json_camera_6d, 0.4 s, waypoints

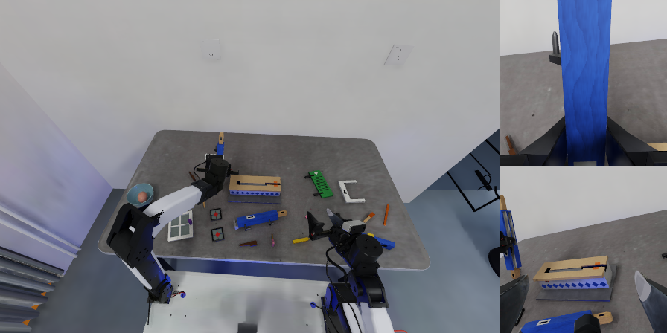R 231 158 692, -36 -59 72, 88 5 48, 89. L -132 -13 894, -4 -42 91, 99 9 9, 26. Camera 890, 1 -64 -77
{"right": {"position": [0.231, 0.158, 0.692], "rotation": [0.318, -0.803, -0.504, 0.877, 0.048, 0.478], "gripper": 0.089}, "left": {"position": [-0.132, -0.013, 0.894], "rotation": [0.122, -0.902, -0.414, 0.992, 0.093, 0.091], "gripper": 0.026}}

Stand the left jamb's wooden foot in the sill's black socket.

{"right": {"position": [0.231, 0.158, 0.692], "rotation": [0.318, -0.802, -0.505, 0.877, 0.048, 0.478], "gripper": 0.089}, "left": {"position": [-0.069, -0.015, 0.884], "rotation": [0.027, -0.685, -0.728, 0.999, 0.038, 0.001], "gripper": 0.000}}
